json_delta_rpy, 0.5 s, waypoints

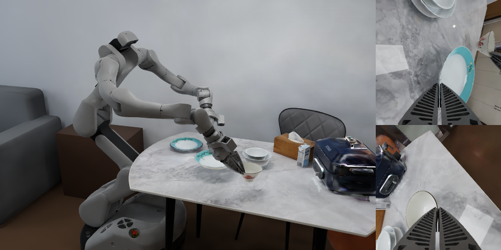R 730 -274 122, 55 26 -79, -39 -76 -52, 4. L 513 -26 85, 31 -61 -73, 33 -65 69, 4. Camera 992 -1659 851, -33 88 -34, 94 35 0

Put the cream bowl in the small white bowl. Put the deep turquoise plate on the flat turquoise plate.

{"right": {"position": {"x": 1.9, "y": 135.6, "z": 39.5}, "rotation": {"roll": -0.6, "pitch": -2.4, "yaw": 14.2}, "grip": 0.00}, "left": {"position": {"x": -107.0, "y": 116.0, "z": 24.9}, "rotation": {"roll": 0.5, "pitch": -0.4, "yaw": 0.8}, "grip": 0.00}}
